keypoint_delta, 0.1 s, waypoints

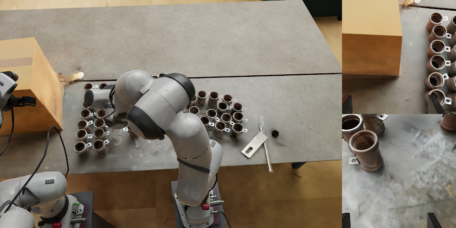R -189 1075 740, 44 78 44, 67 3 -74, 88. L -606 810 557, -6 89 46, 99 -1 15, 88. Camera 1193, 0 84 54, 100 0 0

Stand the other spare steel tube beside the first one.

R505492459483523481482519468
